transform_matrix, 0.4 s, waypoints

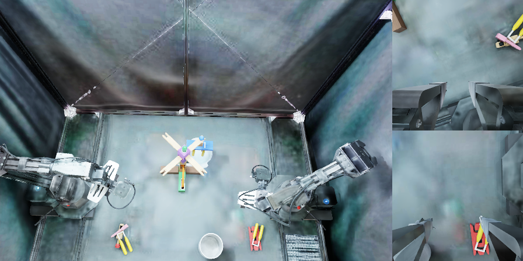R -51 -270 167, 17 6 -98, -9 -99 -8, 57. L -1 272 192, 0 -14 -99, -92 39 -5, 29. Camera -253 -18 1228, 43 -3 -90, 1 -100 3
right matrix: 0.981 -0.089 0.172 -0.051 -0.101 -0.993 0.060 -0.270 0.166 -0.076 -0.983 0.167; gripper: 0.057
left matrix: -0.396 -0.918 -0.003 -0.001 -0.909 0.392 -0.142 0.272 0.132 -0.053 -0.990 0.192; gripper: 0.029

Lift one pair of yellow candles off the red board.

right matrix: 0.979 -0.173 0.109 -0.087 -0.176 -0.984 0.015 -0.301 0.105 -0.034 -0.994 0.127; gripper: 0.058
left matrix: -0.396 -0.918 -0.005 -0.001 -0.909 0.392 -0.143 0.272 0.133 -0.052 -0.990 0.192
